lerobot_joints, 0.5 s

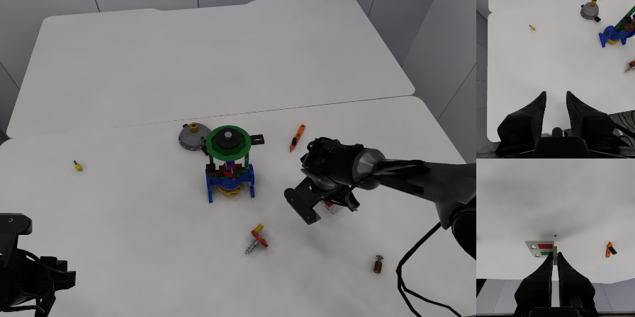R joints 29 115 -71 -34 51 -69, 378 -197 63, 28 -32 -90, 86 51 8, 5. L joints 10 52 -33 -13 45 25, 219 317 174, 49 -5 -87, -11 -99 0, 33. Camera 14 44 688, 60 -6 -80, -10 -99 0
{"right_j1.pos": 28.8, "right_j2.pos": 114.9, "right_j3.pos": -71.3, "right_j4.pos": -34.1, "right_j5.pos": 50.9, "right_j6.pos": -69.2, "right_grip.pos": 5, "left_j1.pos": 10.2, "left_j2.pos": 51.9, "left_j3.pos": -32.7, "left_j4.pos": -12.8, "left_j5.pos": 45.2, "left_j6.pos": 24.6, "left_grip.pos": 34}

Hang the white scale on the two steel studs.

{"right_j1.pos": 30.2, "right_j2.pos": 99.7, "right_j3.pos": -65.6, "right_j4.pos": -11.2, "right_j5.pos": 43.6, "right_j6.pos": -75.0, "right_grip.pos": 0, "left_j1.pos": 10.2, "left_j2.pos": 51.9, "left_j3.pos": -32.7, "left_j4.pos": -12.8, "left_j5.pos": 45.2, "left_j6.pos": 24.6, "left_grip.pos": 34}
